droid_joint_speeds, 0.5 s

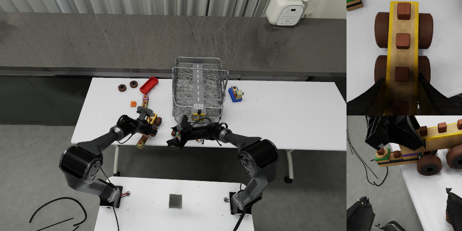R joints 31 101 -48 91 44 -109, 261 30 112, 9 85 -52, 93 -25 -25, 80. L joints -22 89 -46 1 26 -4, 316 162 87, 42 -15 -89, -33 -94 0, 31. Camera -130 -2 938, 52 3 -85, 5 -100 -1

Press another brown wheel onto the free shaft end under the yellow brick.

[0.00, 0.00, 0.00, 0.00, 0.00, 0.00, 0.20, 0.00, 0.02, 0.00, 0.00, -0.01, 0.00, 0.83]
